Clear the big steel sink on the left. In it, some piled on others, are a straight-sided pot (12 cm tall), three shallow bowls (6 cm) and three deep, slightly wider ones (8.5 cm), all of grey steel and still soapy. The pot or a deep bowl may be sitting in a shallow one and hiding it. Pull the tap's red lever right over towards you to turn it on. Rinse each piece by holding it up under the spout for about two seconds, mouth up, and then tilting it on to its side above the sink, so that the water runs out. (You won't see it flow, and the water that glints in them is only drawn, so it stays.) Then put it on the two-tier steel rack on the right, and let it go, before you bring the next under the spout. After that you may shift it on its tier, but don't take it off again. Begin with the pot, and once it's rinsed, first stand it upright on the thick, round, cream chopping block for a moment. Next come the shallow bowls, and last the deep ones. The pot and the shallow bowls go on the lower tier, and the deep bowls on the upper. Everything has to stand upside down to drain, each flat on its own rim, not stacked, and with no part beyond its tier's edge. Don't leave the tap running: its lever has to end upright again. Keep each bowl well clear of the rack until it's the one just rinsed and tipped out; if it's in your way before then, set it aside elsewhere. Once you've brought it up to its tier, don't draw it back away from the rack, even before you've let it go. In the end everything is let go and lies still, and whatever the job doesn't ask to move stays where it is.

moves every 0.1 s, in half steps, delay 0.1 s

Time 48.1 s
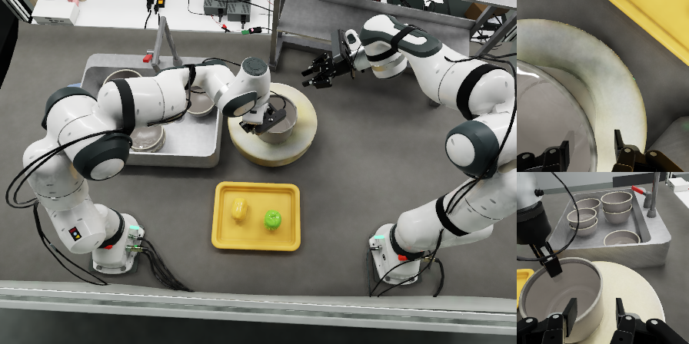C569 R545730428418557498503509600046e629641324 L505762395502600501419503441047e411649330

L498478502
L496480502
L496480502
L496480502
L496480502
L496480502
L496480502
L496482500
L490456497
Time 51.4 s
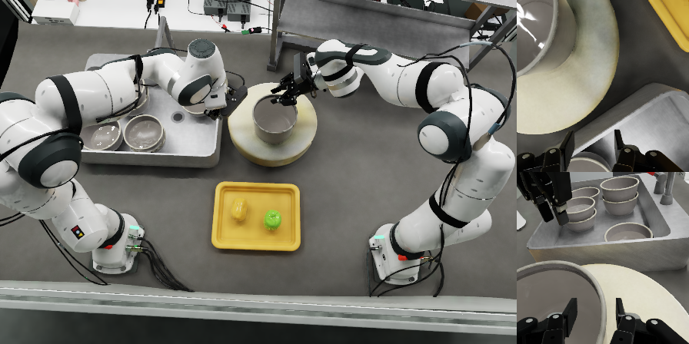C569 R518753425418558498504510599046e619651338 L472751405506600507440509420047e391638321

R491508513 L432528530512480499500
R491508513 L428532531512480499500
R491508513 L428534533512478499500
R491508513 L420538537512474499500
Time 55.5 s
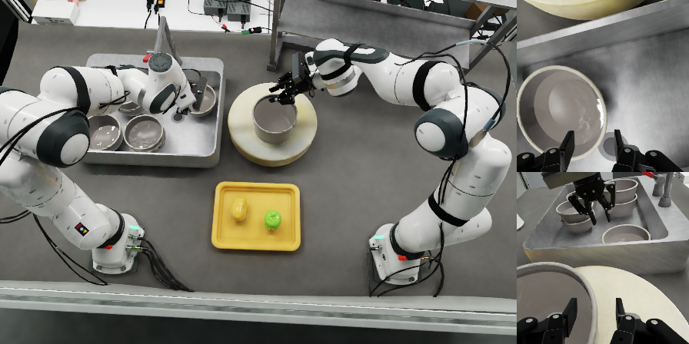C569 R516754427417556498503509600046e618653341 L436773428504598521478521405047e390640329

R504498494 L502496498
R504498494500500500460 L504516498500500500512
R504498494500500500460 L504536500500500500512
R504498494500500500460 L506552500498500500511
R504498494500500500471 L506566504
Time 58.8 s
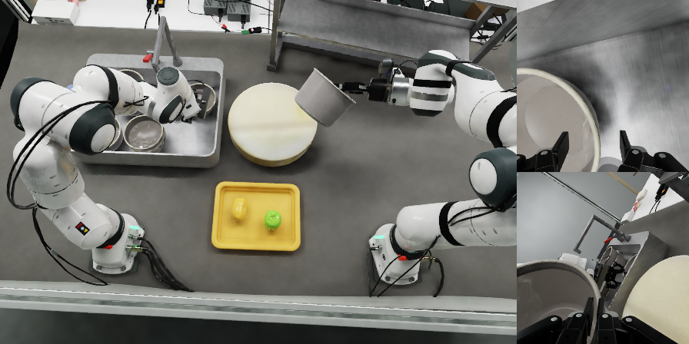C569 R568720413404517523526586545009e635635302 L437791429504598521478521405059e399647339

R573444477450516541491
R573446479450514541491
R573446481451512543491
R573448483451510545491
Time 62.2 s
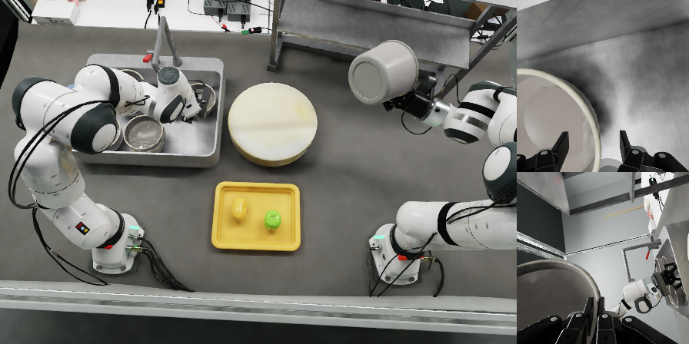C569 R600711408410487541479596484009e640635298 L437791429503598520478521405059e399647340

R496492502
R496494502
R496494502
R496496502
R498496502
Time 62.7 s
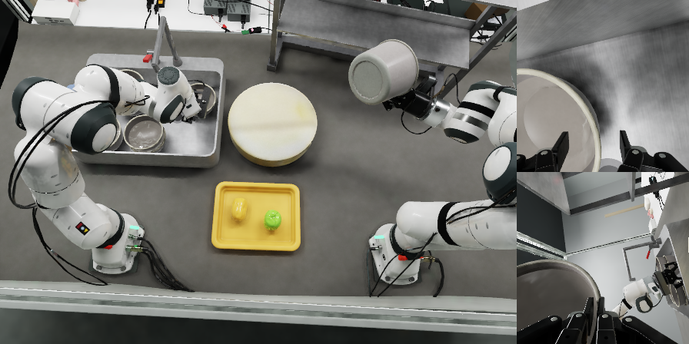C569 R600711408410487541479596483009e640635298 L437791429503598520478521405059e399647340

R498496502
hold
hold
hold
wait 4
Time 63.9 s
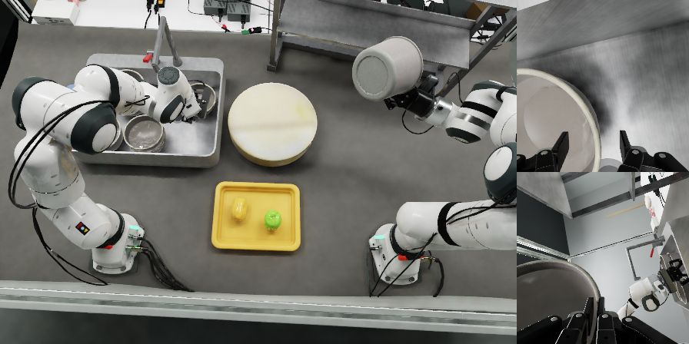C569 R603708408411484542473593477009e641635299 L437791429503598520478521405059e399647340

R587528507464498540491
R587534509463494542491
R585536511463492542491
R583536513465488542491
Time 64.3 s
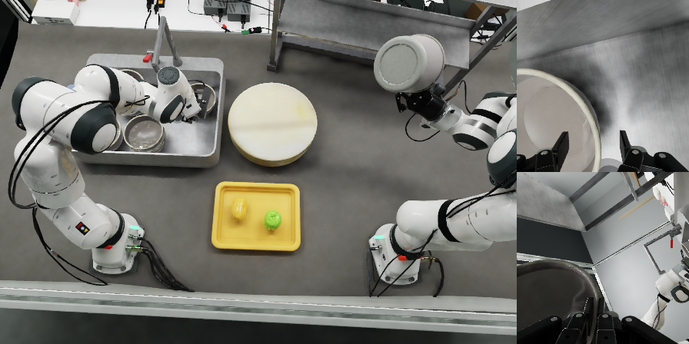C569 R615708409416474547454580461009e645636305 L437791429504598520478521405059e399647340

R581538513467486542491
R579538511467484542491
R579542511467482542491
R577542511469480542491
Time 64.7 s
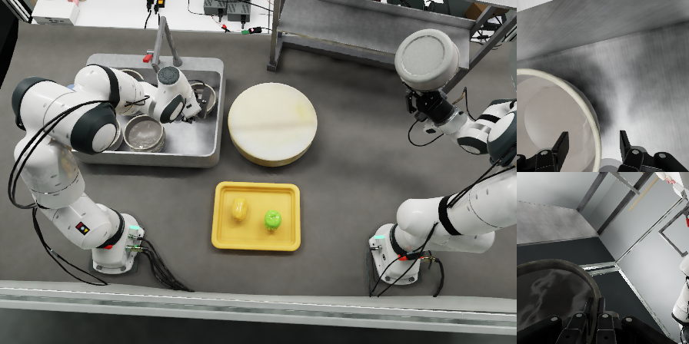C569 R627710411421464549440559446009e650640316 L437791429504598520478521405059e399647340

R577542509469480542491
R577542509471480544491
R579540509471480544491
R579540511471482544491
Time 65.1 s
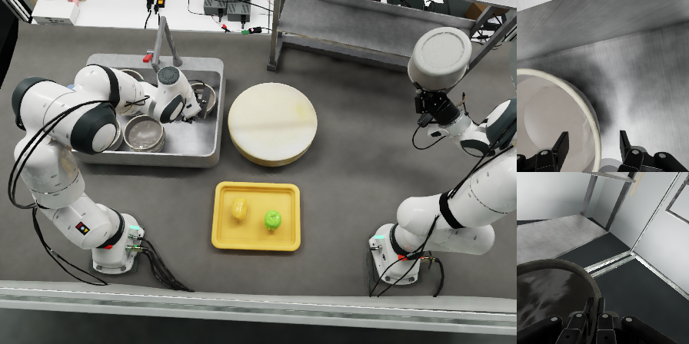C569 R637713413425456549435535432009e656645327 L437791429504598520478521405059e399647340

R581538513471484546491
R581536515471484546491
R576538529475486542491
R571538542478488535491
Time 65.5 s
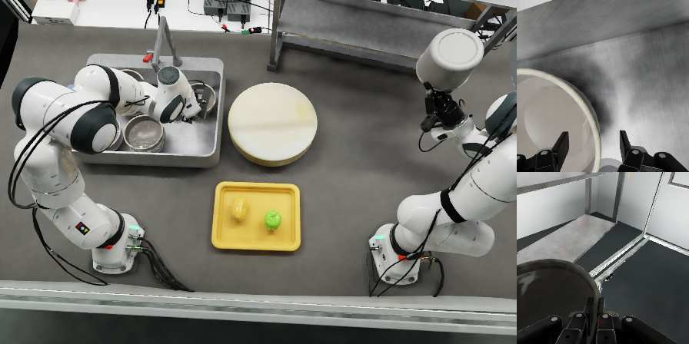C569 R649716415431449552436509423009e662652334 L437791429504598520478521405059e399647340

R558538563486490527491
R547536575493492520491
R537536582497494514491
R531538586501496510491
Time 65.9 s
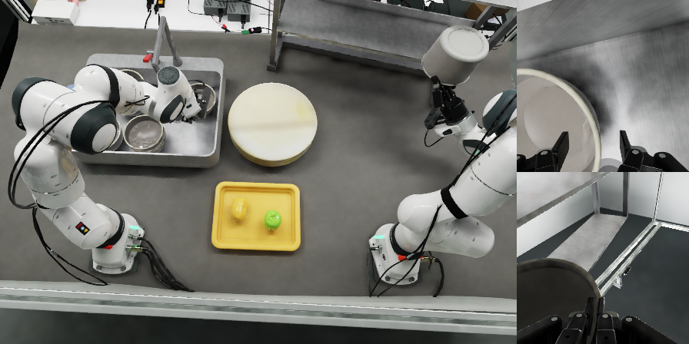C569 R657718425436446554439493421009e666658340 L437791429504598520478521405059e399647340

R529540582500498506491
R525542573
R522544563
R521544551
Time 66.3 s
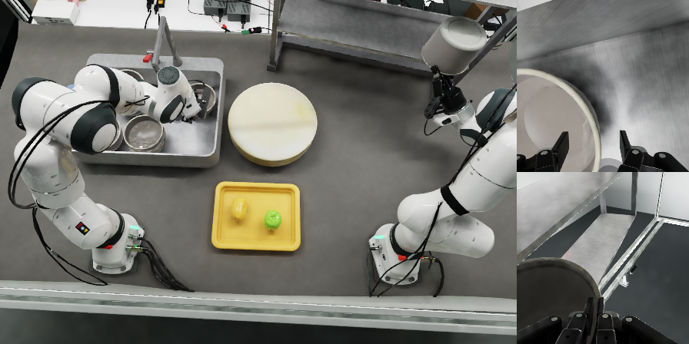C569 R660720436436445553441491420009e668663346 L437791429504598520478521405059e399647340

R519542541
R516546529
R513548519
R513548511
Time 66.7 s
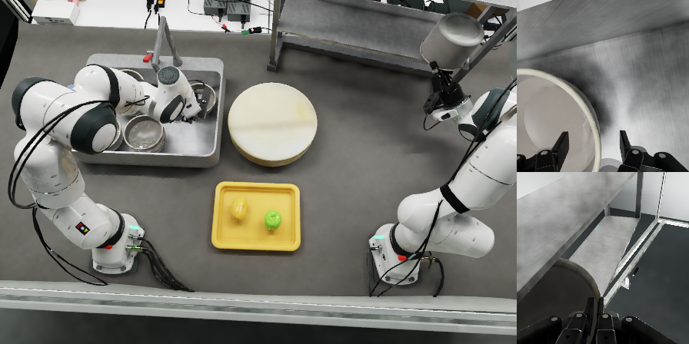C569 R662723442435445553441492419009e669667349 L437791429504598520478521405059e399647340

R512548507
R510548505
R510546505
R508542503
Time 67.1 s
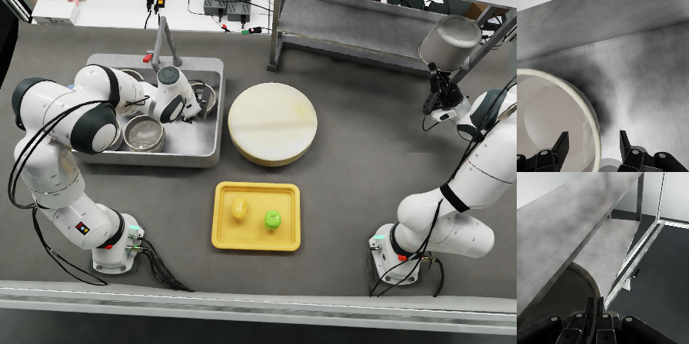C569 R662726443435445553442491419009e670670351 L437791429504598520478521405059e399647340

R508536503
R508530502504504504491
R508526500504504504491
R508526500504504504491
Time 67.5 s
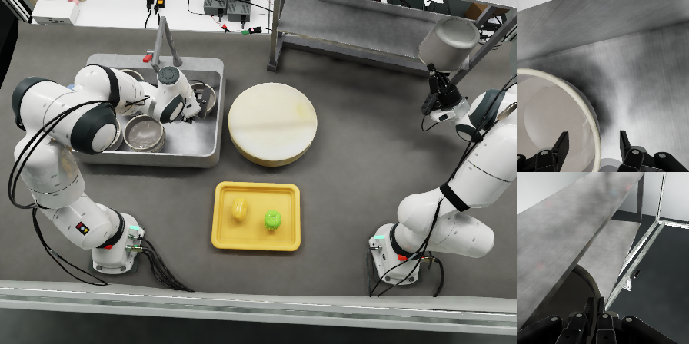C569 R662728444435445553442491419009e670671352 L437791429504598520478521405059e399647340

R508526498504504502491
R508526498504504502491
R508526498504504502491
R508526498504504504491
R506526498504504504491
R506526498
R504526496
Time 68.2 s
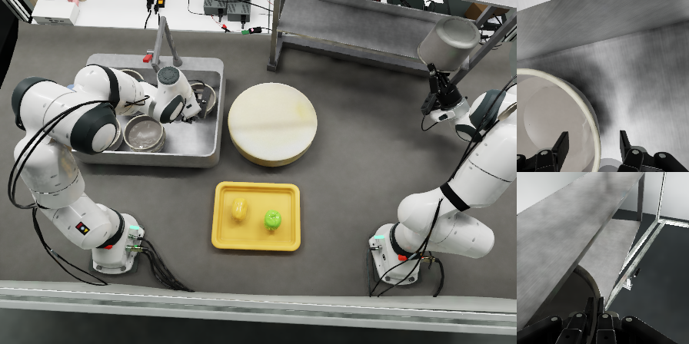C569 R663728444436444553442491419009e671672352 L437791429504598520478520405059e399647340

R504526496
R504526496
R504526496
R504526496
R504526496
R504524496
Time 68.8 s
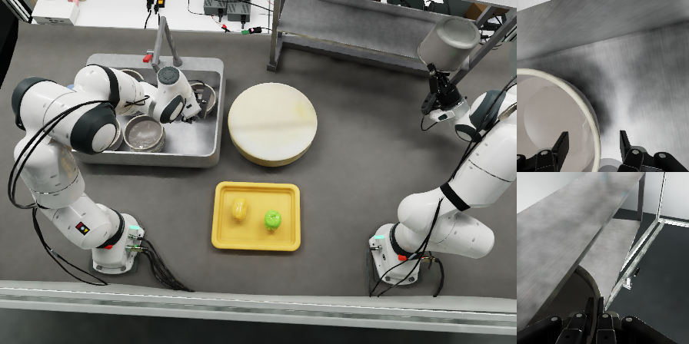C569 R663728444436444552441491419009e671673352 L437791429504598520478520405059e399647340

R504520496
R504514496
R502506496
hold
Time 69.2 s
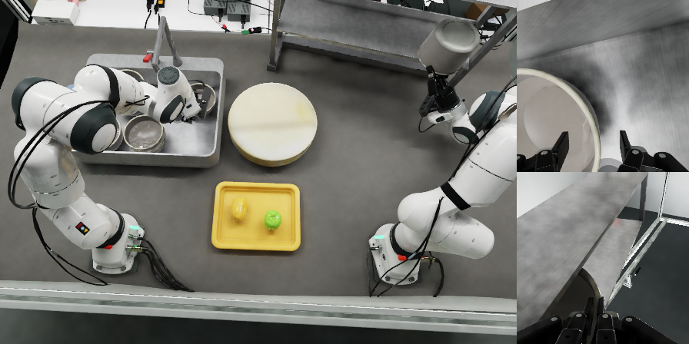C569 R663731444437443553440492420009e673675353 L437791429504598520478520405059e399647340

hold
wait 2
R498502498498500498517
R498502498498500498517
R498502498498500498517
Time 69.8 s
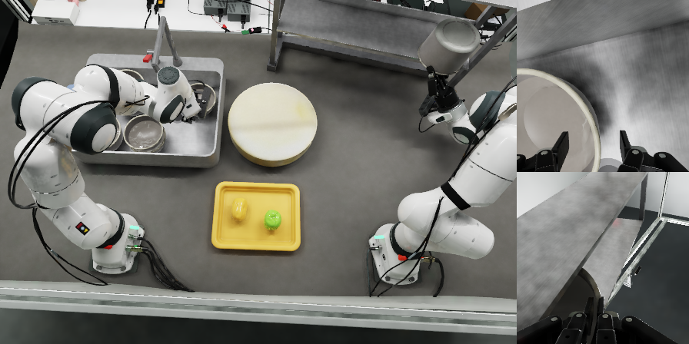C569 R664731444437442553440492420014e673675353 L437791429504598520478520405059e399647340

R496502498498498498507
R494500498
R492498500
R492498500
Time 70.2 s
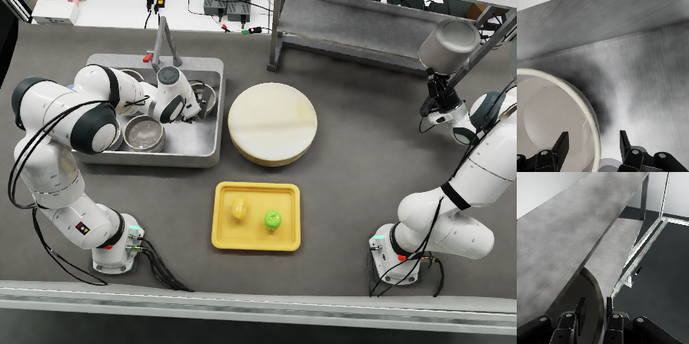C569 R664731444438443553440491420026e673675352 L437791429504598520478520405059e399647340

R492498500
R492498500
R492498500
R492498500
R492498500
R492498500
R503520490489498489500
R517540481481498477500
R528546468478502471500
R534538460478508469500
R528514442482516467500
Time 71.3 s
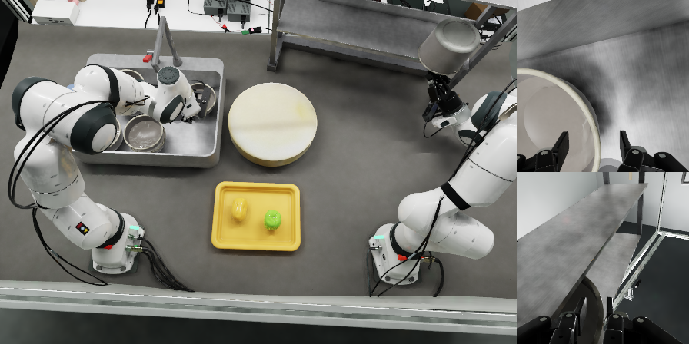C569 R666737441432453556441491420026e673673351 L437791429504598520478520405059e399647340

R517498425486524465500
R507480415488528467500
R499470412490530469500
R488460429490528475500
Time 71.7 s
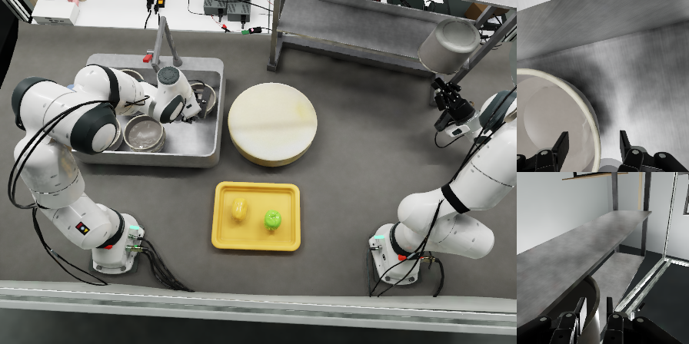C569 R672739433431469565433495426026e671665345 L437791429504598520478520405059e399647340

R479454447491526477500
R464440474487526479500
R453426491483526477500
R454422507483526481500
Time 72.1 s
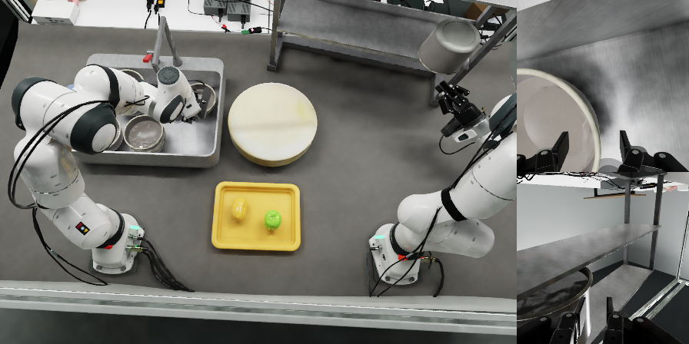C569 R671735427435481574425499434026e664651332 L437791429504598520478520405059e399647340

R463418514483526487500
R482434529488522497500
R499454542492518502500
R512478559496514504500
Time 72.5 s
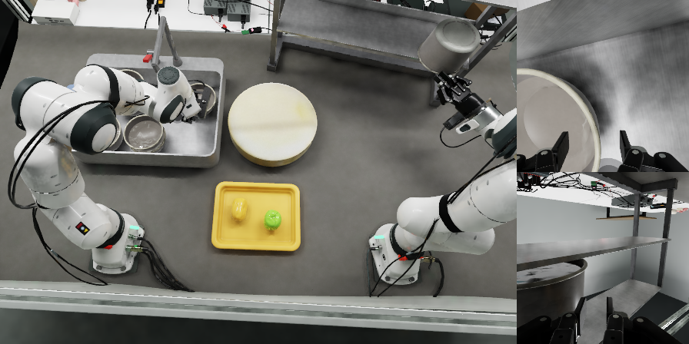C569 R665725431440494580420503440026e654641317 L437791429504598520478520405059e399647340

R521498575498512506500
R525506585498508506500
R527510586498506506500
R527512582498506506500
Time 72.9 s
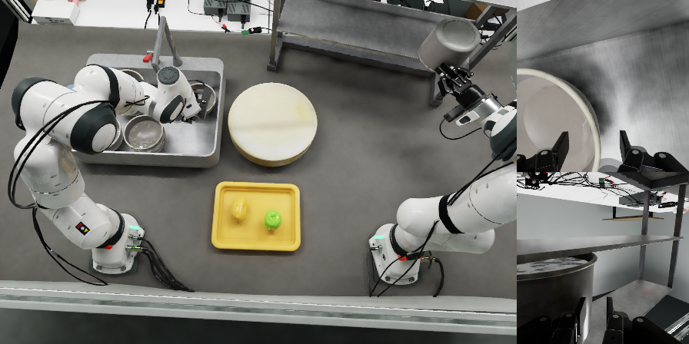C569 R666722438443495582418503443026e652641317 L437791429504598520478520405059e399647340

R527512574498506506500
R524510565498506506500
R521508555498506506500
R521506547498506506500
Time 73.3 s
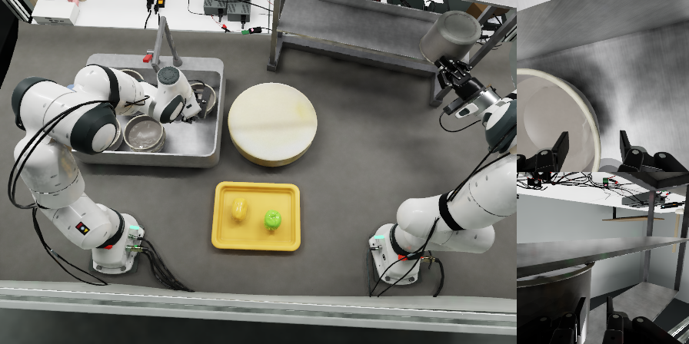C569 R668723446442495582418503442026e654643324 L437791429504598520478520405059e399647340

R519504543500506506500
R519502541500508506500
R519502541500508506500
R519502543498506506500
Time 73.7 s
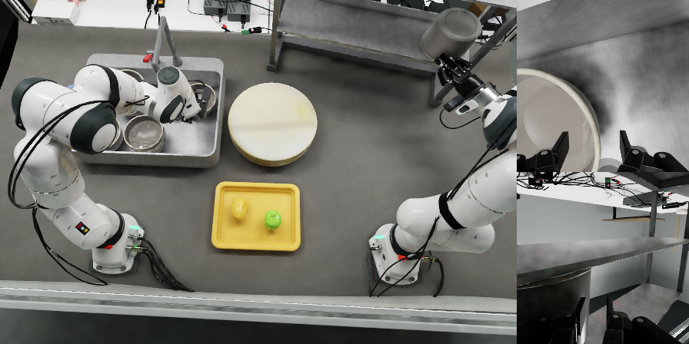C569 R669723449442495582418503442026e654644326 L437791429504598520478520405059e399647340

R516502537498506506500
R516504533498506506500
R514504527498508506500
R513504523498508506500
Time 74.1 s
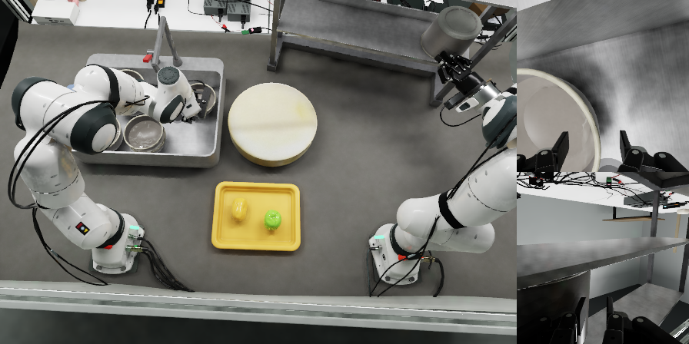C569 R669723451442495581419503442026e654645327 L437791429504598520478520405059e399647340

R513504523500508506500
R513502521500508506500
R513502521500508506500
R513502521500506506500
R513502521500506506500
R513502521500506506500
R513502521500506506500
R511502521500506506500
R509502517500506506500
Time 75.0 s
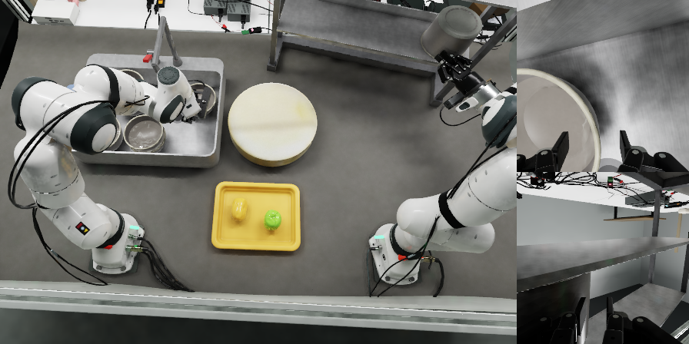C569 R670723452443495582418502443026e654645328 L437791429504598520478520405059e399647340

R507504514
R505502510
R504500506
R504498506
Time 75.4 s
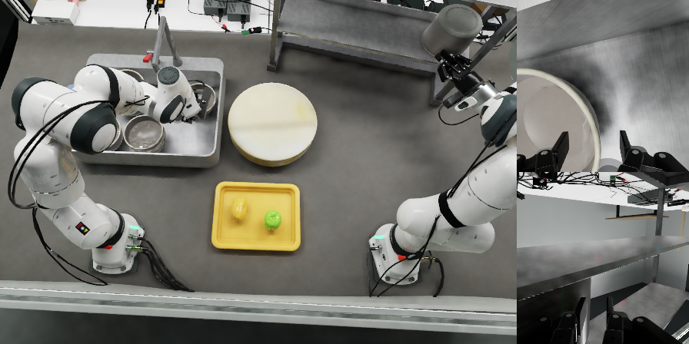C569 R671724453444494583417501444026e655646329 L437791429504598520478520405059e399647340

R504498506
R504498506
R504498506
R504498506
R502498504
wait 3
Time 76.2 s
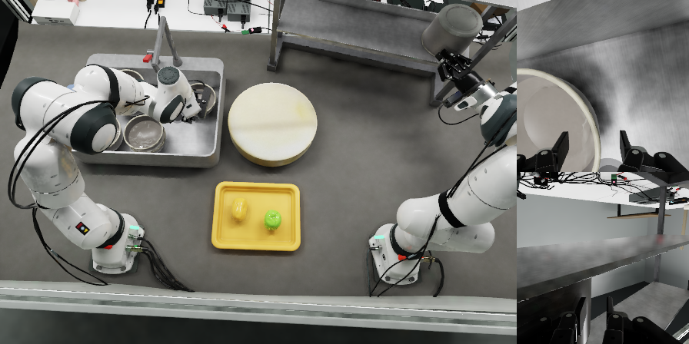C569 R671724453445493583417500445026e655646329 L437791429504598520478520405059e399647340

R492500472 L500500500500500500460
R484500443 L500500500500500500460
R479500425 L500500500500500500460
R464494402496498500500 L500500500500500500460
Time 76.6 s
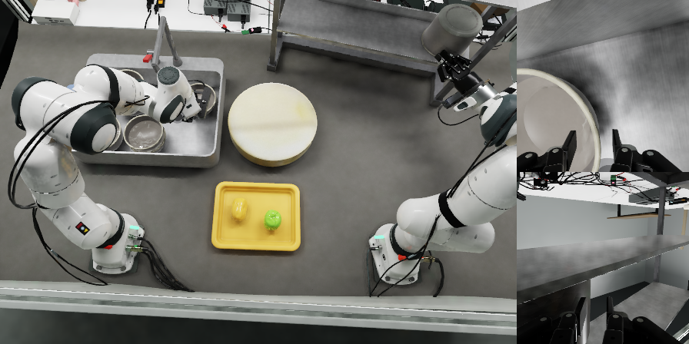C569 R671725452445494583417499445026e655646329 L437791429504598520478520405035e399647340

R451484387496496500500 L500500500500500500473
R450480397498494498500 L500500500500500500483
R434478402494490500500 L500500500500500500492
R418482409488486503500 L500500500500500500493
